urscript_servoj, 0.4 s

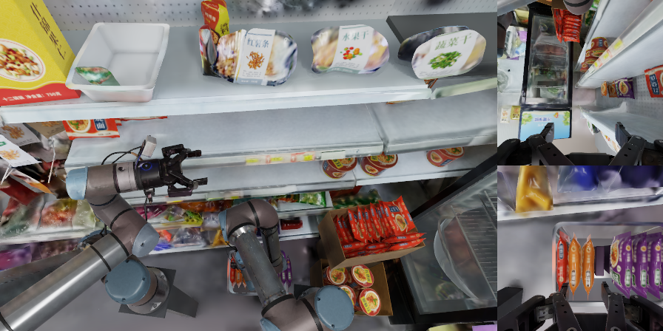R joints 120 17 99 -206 -91 204, 225 -19 391, 0 0 -100, 13 -99 0, 50. L joints 57 -129 144 -185 -124 6, 280 102 1415, 37 -92 -14, 93 38 0, 87. Camera -89 -44 2042, 52 4 -85, 11 -99 3
servoj([2.1013, 0.2900, 1.7341, -3.6019, -1.5799, 3.5567]) # right
rq_move(108) # right
servoj([0.9873, -2.2554, 2.5191, -3.2266, -2.1601, 0.1128]) # left
rq_move(3) # left

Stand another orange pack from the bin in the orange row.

servoj([2.0445, 0.4021, 1.5842, -3.5640, -1.5796, 3.5109]) # right
rq_move(106) # right
rq_move(1) # left
